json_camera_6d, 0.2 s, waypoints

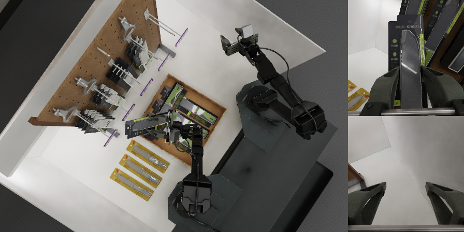R 247 -362 1184, -41 -69 60, 89 -44 11, 68. L -105 37 1165, -98 -14 10, 11 -95 -29, 38. Camera 1436, 0 -5 -100
{"right": {"position": [0.247, -0.362, 1.184], "rotation": [-0.182, -0.578, -0.795, 0.892, -0.438, 0.115], "gripper": 0.068}, "left": {"position": [-0.105, 0.037, 1.165], "rotation": [-0.136, 0.272, -0.953, 0.108, -0.952, -0.287], "gripper": 0.038}}

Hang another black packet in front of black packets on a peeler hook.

{"right": {"position": [0.247, -0.361, 1.184], "rotation": [-0.180, -0.579, -0.795, 0.892, -0.438, 0.116], "gripper": 0.069}, "left": {"position": [-0.120, 0.039, 1.152], "rotation": [-0.009, 0.206, -0.979, 0.262, -0.944, -0.201], "gripper": 0.000}}
